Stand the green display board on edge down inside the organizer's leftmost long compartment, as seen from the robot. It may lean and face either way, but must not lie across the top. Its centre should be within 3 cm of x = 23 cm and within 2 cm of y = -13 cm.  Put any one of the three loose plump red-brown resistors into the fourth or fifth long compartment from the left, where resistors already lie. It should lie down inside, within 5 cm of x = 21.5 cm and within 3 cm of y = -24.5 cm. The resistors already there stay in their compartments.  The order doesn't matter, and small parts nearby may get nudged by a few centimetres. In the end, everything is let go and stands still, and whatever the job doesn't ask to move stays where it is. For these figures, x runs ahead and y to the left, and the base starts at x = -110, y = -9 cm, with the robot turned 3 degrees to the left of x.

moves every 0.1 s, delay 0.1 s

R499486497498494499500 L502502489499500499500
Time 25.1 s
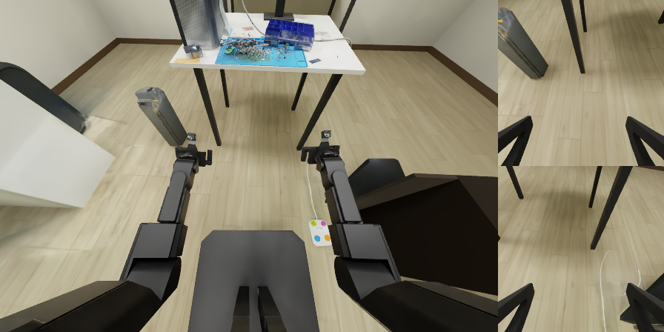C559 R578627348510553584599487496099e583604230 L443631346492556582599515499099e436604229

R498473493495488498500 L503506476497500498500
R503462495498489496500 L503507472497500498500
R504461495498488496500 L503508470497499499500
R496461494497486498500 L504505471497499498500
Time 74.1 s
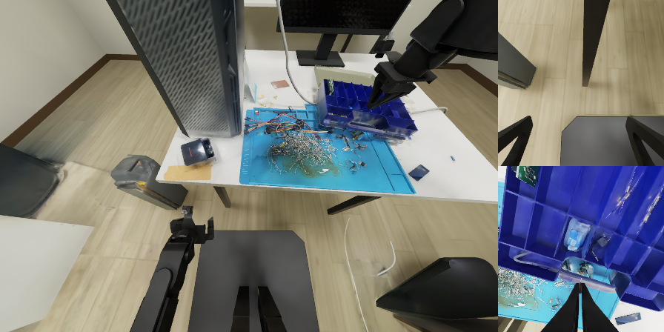C560 R581563334497600508599502516003e629497270 L449647275501576565600500499099e436590170

R510494536503511502500
R510496536502511502500
R506498532501510502500
R502495522502506502500
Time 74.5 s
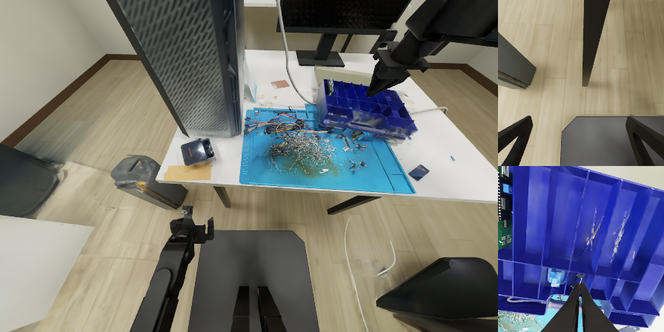C560 R587563349499599511600501499003e623496278 L449647275501576565600500499099e436590170

R500493519503504502500
R501494518502505503500
R499494518502505503500
R498494515502503502500e491494507
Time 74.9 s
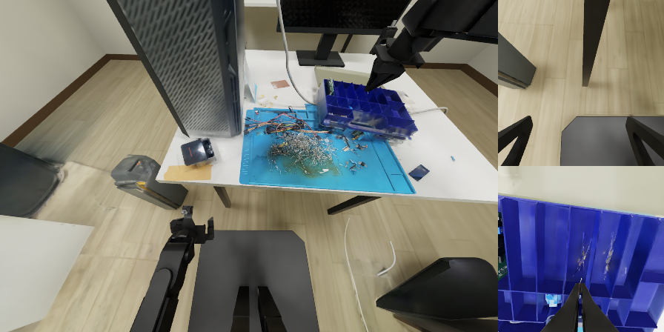C560 R590564355499599512600502491003e620496281 L449647275501576565600500499099e436590170

R498493512502502502500e492492505
R500492510501502500500
R498488511502502502500
R498489510502502502500
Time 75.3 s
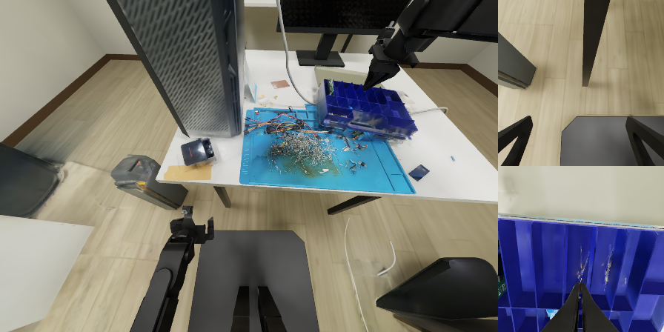C560 R591565360499599512599502487003e617496285 L449647275501576565600500499099e436590170

R498491509502502502500
R496492508502501502500
R495491506
R494492503
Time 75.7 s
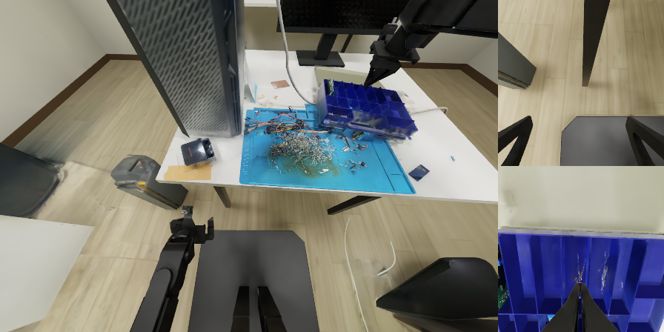C560 R592564362500599513599502484003e616496286 L449647275501576565600500499099e436590170

R494493502
R494493502
R494493501
R493493501
R494493501
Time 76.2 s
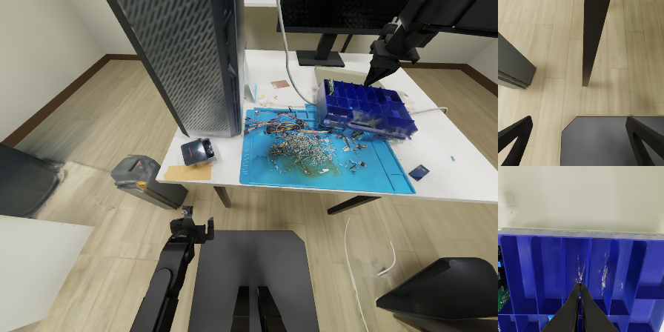C560 R592564363499599513599503483003e616496286 L449647275501576565600500499099e436590170

R495495501
R497496501
R497497500
R498497500
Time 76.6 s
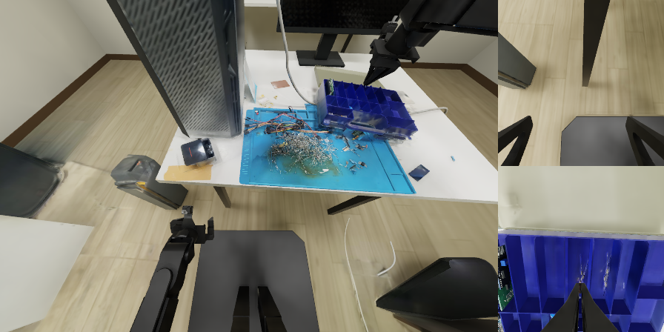C560 R592564363499599513599504484003e616496286 L449647275501576565600500499099e436590170

R498498500
hold
hold
hold
